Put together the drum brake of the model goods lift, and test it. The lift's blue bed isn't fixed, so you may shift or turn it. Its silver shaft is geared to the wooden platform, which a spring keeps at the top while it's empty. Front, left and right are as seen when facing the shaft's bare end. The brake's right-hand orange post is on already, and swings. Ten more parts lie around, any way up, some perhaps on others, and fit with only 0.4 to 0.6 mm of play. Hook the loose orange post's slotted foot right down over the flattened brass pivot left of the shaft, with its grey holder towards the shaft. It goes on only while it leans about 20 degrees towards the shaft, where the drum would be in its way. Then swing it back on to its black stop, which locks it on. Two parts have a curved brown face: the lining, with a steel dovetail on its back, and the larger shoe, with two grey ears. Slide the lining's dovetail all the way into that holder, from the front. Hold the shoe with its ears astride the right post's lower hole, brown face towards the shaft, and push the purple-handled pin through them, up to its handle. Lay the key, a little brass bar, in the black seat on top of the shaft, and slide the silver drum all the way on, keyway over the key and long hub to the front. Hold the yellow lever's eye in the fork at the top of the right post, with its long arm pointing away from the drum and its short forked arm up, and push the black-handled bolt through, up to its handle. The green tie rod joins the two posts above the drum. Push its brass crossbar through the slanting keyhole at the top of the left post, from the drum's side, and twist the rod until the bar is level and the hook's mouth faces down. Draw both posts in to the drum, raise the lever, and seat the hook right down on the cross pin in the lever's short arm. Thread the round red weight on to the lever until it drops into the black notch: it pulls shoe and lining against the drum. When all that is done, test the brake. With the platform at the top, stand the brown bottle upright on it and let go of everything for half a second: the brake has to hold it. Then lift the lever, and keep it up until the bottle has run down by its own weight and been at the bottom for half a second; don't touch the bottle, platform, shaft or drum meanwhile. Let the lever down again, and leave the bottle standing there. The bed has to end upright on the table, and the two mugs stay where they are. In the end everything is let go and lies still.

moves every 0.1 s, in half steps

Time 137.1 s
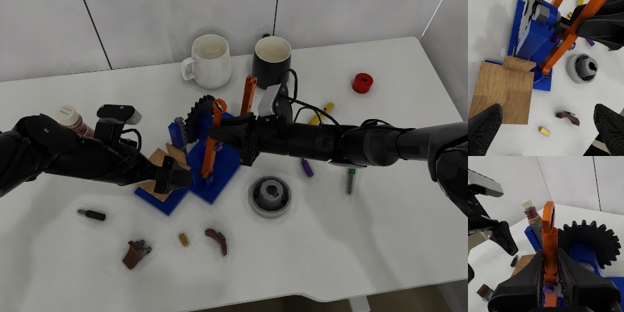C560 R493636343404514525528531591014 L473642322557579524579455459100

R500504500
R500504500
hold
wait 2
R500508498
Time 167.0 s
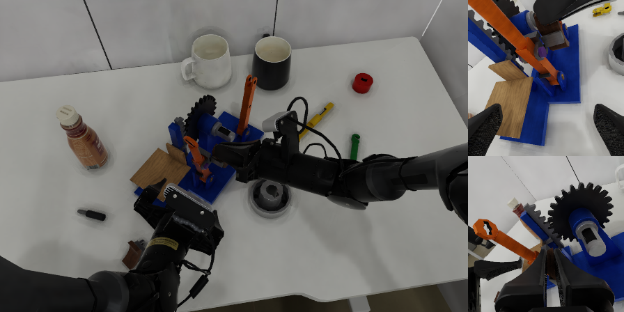C560 R496641335411520541545554571007 L480655318513555583582542460100

R492496506
R494496506
R494496506
R496498506
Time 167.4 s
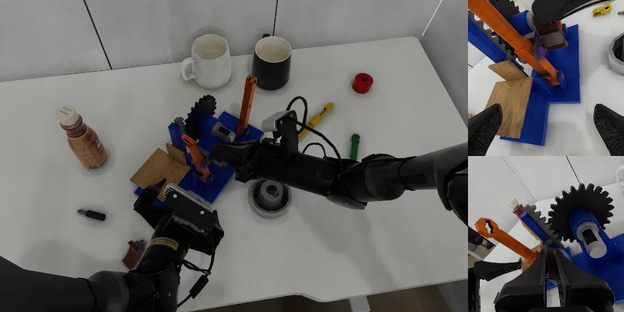C560 R496641336411520541545554571007 L480655318513555583582542460100

R496498504
R496496504
R496498504
R496498504
R496498504
R496498504
R496498504
R496498504
R496498504
R502498500502500498494
R506498498
R506498498
R510498495498500496494
R517498491
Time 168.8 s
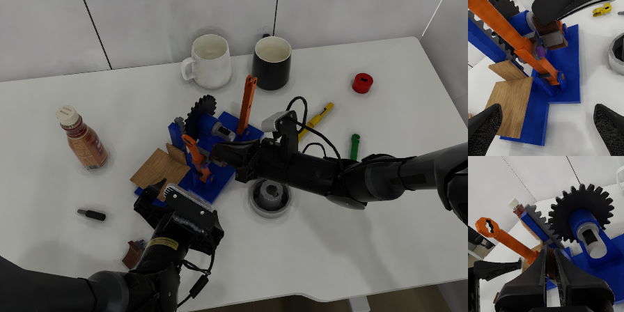C560 R496641336411520541545553572007 L480655318513555583582542460100

R515500491
R509504490
R504506494496498496494
R504506494496498496494
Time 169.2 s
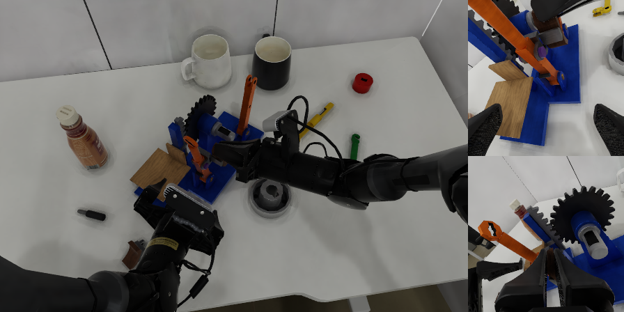C560 R496640335411519541544553572007 L480655318513555583582542460100

R504506494496498496494
R506506496
R506504498
R506504498
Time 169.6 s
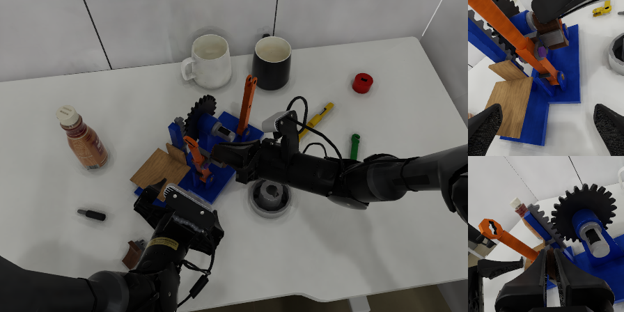C560 R496640335410520540544554572007 L480655318513555583582542460100

R506504498
R506502500
R506500500
R504500500
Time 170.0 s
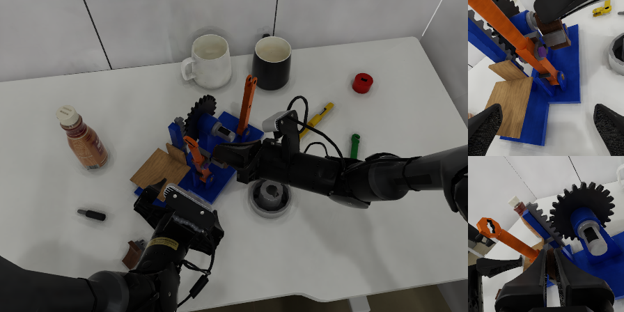C560 R496641335411522539545553572007 L480655318513555583582542460100

hold
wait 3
R500504500502502502494
R498504502504502502494
hold
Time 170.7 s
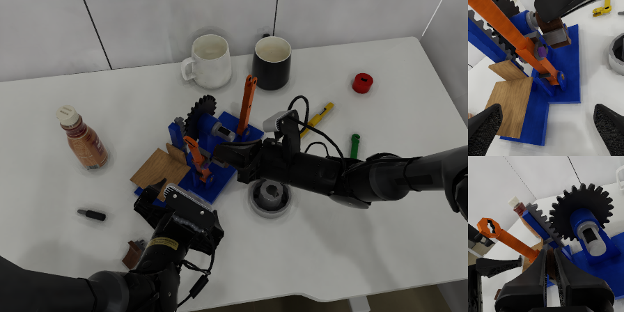C560 R497640335411521540545552572007 L480655318513555583582542460100

hold
R498504498
R498504498
R498504498
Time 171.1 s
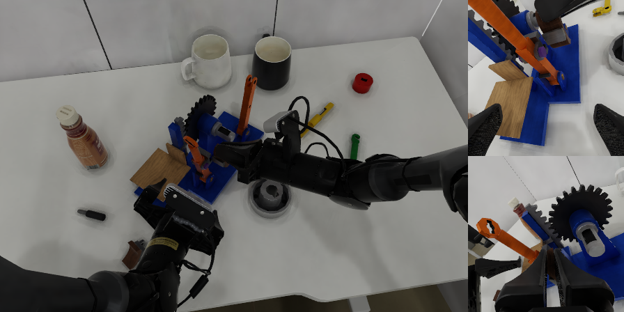C560 R497641335411520541545552572007 L480655318513555583582542460100

hold
hold
hold
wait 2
R504500496
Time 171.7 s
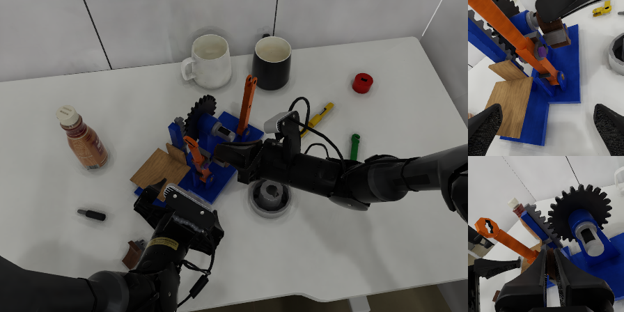C560 R497641335411520541545552572007 L480655318513555583582542460100

R508500492
R502498496
R494496500
R494492504
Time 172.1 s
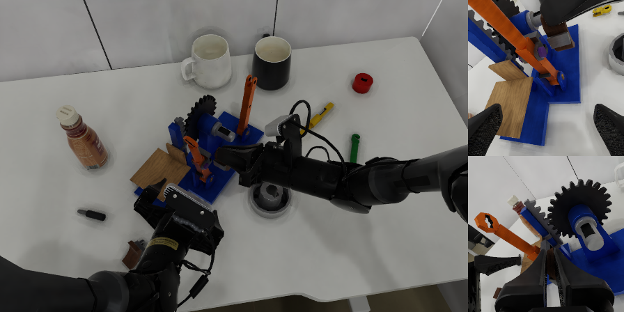C560 R497642334411521541545553572007 L480655318513555583582542460100

R496492504
R496492504
R498494506
R498492506
R498492506
R498494506
R498496504
R498496502
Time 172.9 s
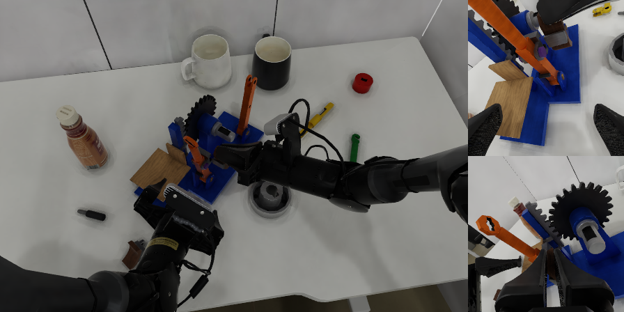C560 R497641334411520541545553572007 L480655318513555583582542460100

hold
hold
hold
hold
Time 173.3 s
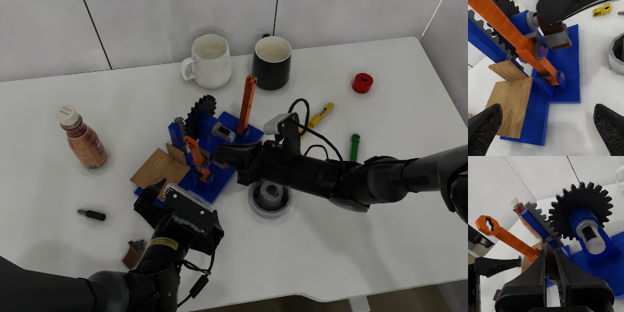C560 R497641335411520541545552572007 L480655318513555583582542460100

hold
hold
R498496502
R498496504502500502495
R498496504
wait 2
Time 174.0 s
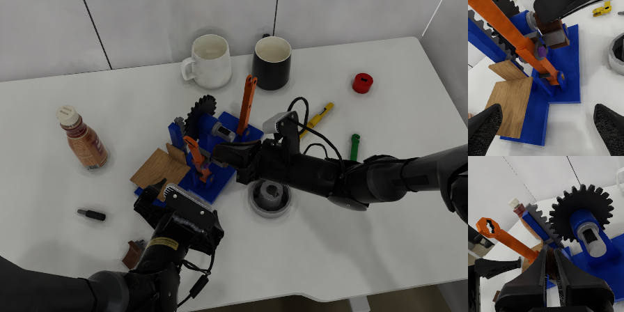C560 R496641335411520541545552573007 L480655318513555583582542460100

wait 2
R498500500
R496500502
R496500502
R494502502
R494504500
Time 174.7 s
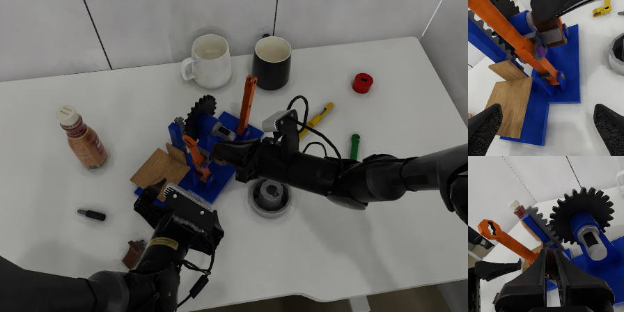C560 R496640336411519541545552573007 L480655318513555583582542460100

R494506500
R494506502
R494506502
R494504502
R494504502
R494504502
R494504502
R494504502
R494504502
R494504502
R494504502
R494504502
R494502500
R494502502
R494502502
R494504500
R500504498498498498494
R504502494
R504504494
R510504495496498496494
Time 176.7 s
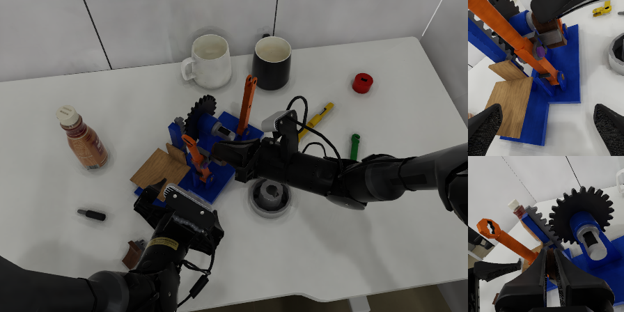C560 R496640336411519541545552572007 L480655318513555583582542460100

R515502491494498496494
R513502489496498496494
R508504494
R504508496496500496494
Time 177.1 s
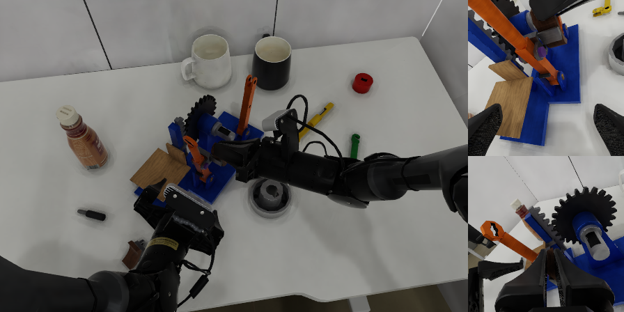C560 R496639335410519540544553573007 L480655318513555583582542460100

R504510496496500496495
R504508496496500496494
R504508496
R506506496
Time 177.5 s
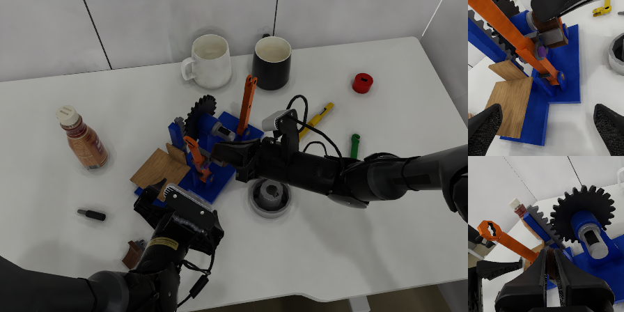C560 R496640335411520540545553572007 L480655318513555583582542460100

R504506496
R504506496
R504504494
R502502496
R504502496
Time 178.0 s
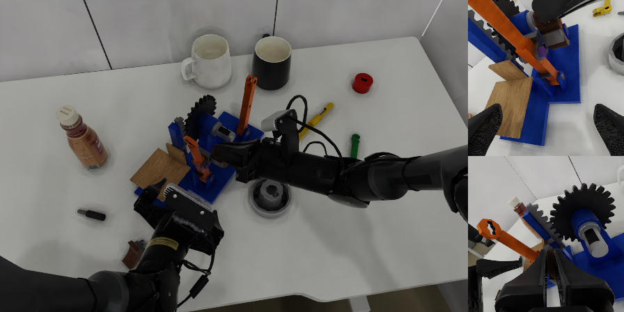C560 R496640335411521540545553572007 L480655318513555583582542460100

R504502498
R502504498
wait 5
R500500502502502502494
R498500504506502504495
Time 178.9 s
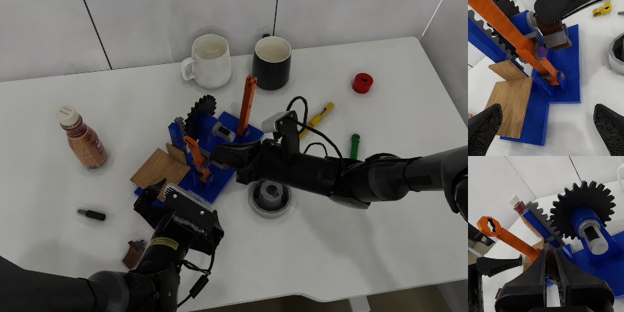C560 R496641334411522540545553572007 L480655318513555583582542460100

R498500504506502504494
hold
hold
hold
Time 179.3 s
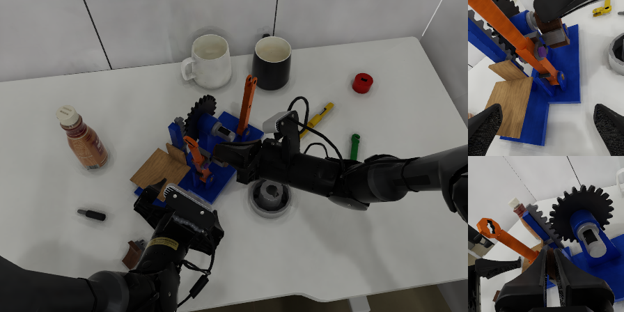C560 R496640335411520541545552573007 L480655318513555583582542460100

R496502498
hold
hold
hold
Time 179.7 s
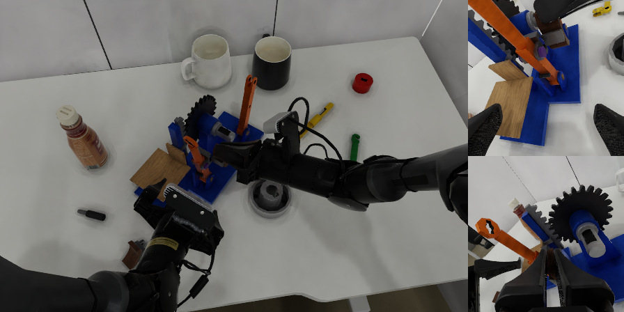C560 R496641335411519541545552573007 L480655318513555583582542460100

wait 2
R504500496
R506500494
R506500494
R504498496
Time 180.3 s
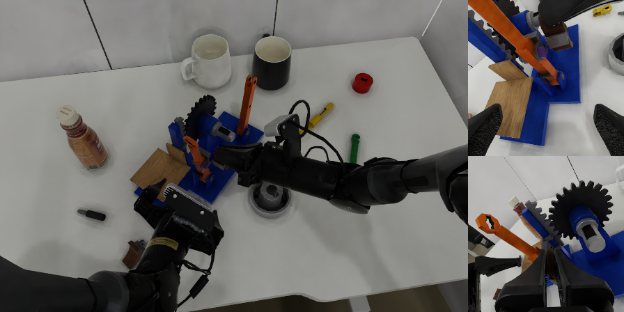C560 R497642334411520541545553572007 L480655318513555583582542460100

R500494500
R494494502
R494494504
R498494504
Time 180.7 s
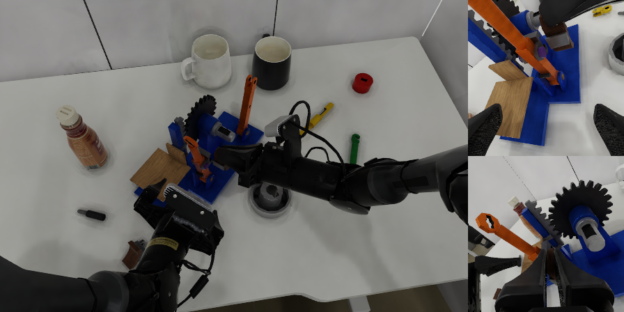C560 R497642334411520541545553572007 L480655318513555583582542460100

R498494504
R498494504
R498494504
R498494504
R498494504
R498494504
R498496504
hold
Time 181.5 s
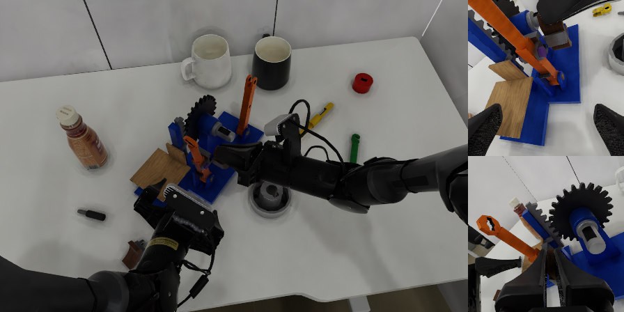C560 R497641335411519541545552572007 L480655318513555583582542460100

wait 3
R498500500
R498500502
R496500502
R496500504
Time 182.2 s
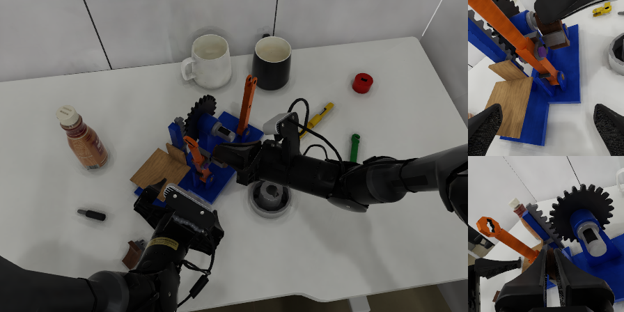C560 R496641335411519541545552573007 L480655318513555583582542460100

R496500504
R496502504
R496504504
R496504502
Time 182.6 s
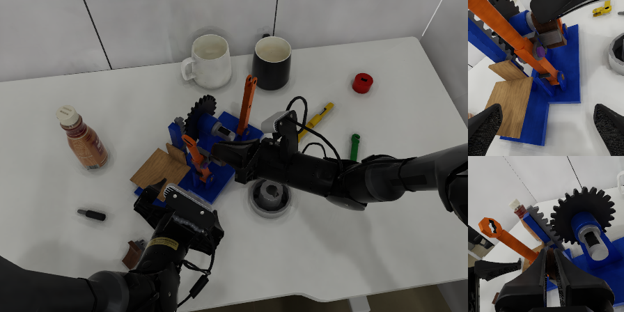C560 R496640335411519541545551573007 L480655318513555583582542460100

R496504504
R494504504
R494504504
R494504504
